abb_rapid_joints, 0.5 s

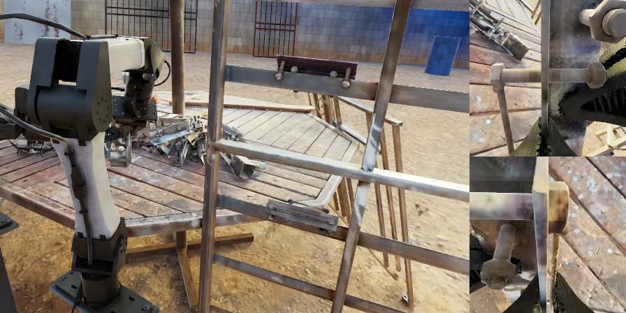R joints 25 82 80 -62 -22 -22, 273 -31 215, 20 50 -84, 80 -58 -15, 9. L joints -47 54 21 23 -12 -39, 253 2 201, 80 -58 -17, -38 -70 60, 3. Camera -301 -667 519, 80 45 -40, 51 -86 6
T_ROB_R: MoveAbsJ [25.2,82.2,79.9,-62.1,-21.5,-21.9], vmax, fine, tool0;
T_ROB_R: g_MoveTo 8.7;
T_ROB_L: MoveAbsJ [-47.3,53.5,20.7,23.4,-11.8,-39.3], vmax, fine, tool0;
T_ROB_L: g_MoveTo 2.9;

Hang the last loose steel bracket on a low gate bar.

T_ROB_R: MoveAbsJ [24.9,82.4,79.9,-62.4,-22.4,-22.3], vmax, fine, tool0;
T_ROB_R: g_MoveTo 0.0;
T_ROB_L: MoveAbsJ [-47.2,53.4,20.6,23.6,-11.9,-39.2], vmax, fine, tool0;
T_ROB_L: g_MoveTo 25.7;
